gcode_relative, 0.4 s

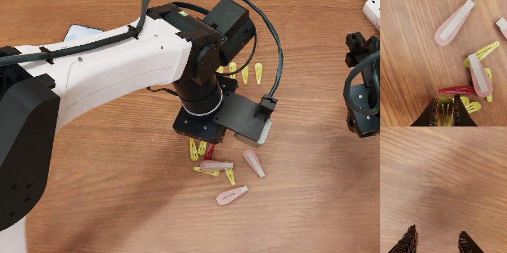R 305 -234 97, 15 4 -99, 29 -96 0, 35. L 297 -9 57, -1 -19 -98, -94 34 -6, 12. Camera -6 -24 699, 44 8 -90, 7 -100 -6

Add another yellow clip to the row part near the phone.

T1 G91 G1 X-6.4 Y24.4 Z-6.0 A-0.1 B0.0 C12.5 S35.6
T2 G91 G1 X17.6 Y13.8 Z8.8 A0.2 B0.9 C16.9 S0.0
